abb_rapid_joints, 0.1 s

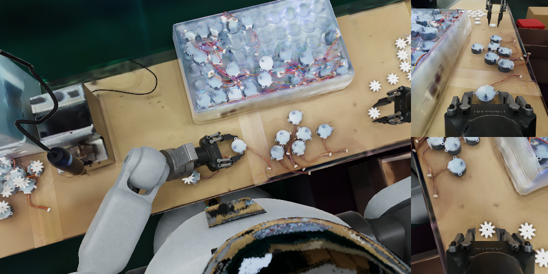R joints -105 -19 3 95 41 12 -26, 235 -490 12, 9 29 -95, 94 -34 -1, 40. L joints 81 -65 1 -109 13 20 49, 243 -98 15, 9 -81 -57, -99 -11 -1, 50. Camera 97 34 1014, 19 -5 -98, -25 -97 0
T_ROB_R: MoveAbsJ [-104.8,-19.2,3.4,95.0,40.5,11.8,-25.6], vmax, fine, tool0;
T_ROB_R: g_MoveTo 40.5;
T_ROB_L: MoveAbsJ [80.8,-65.3,0.9,-108.9,13.0,19.9,49.4], vmax, fine, tool0;
T_ROB_L: g_MoveTo 50.2;

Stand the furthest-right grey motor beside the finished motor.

T_ROB_R: MoveAbsJ [-104.9,-19.3,3.7,94.9,39.9,12.3,-25.4], vmax, fine, tool0;
T_ROB_R: g_MoveTo 38.8;
T_ROB_L: g_MoveTo 35.6;
